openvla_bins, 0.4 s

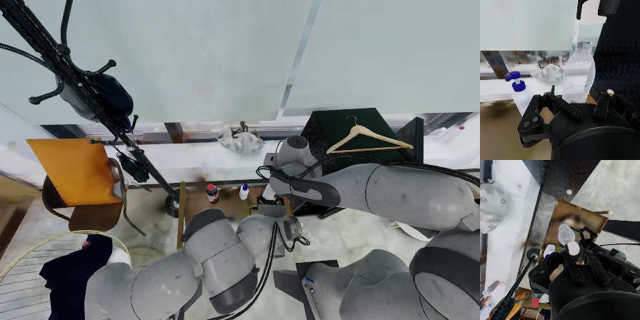R 182 117 871, -3 53 85, 44 77 -46, 30. L 167 182 991, 2 -69 73, 100 5 1, 85. Camera 1737, 4 -51 -86

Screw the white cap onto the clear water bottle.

128 128 128 128 128 128 1 128 128 127 128 129 128 246
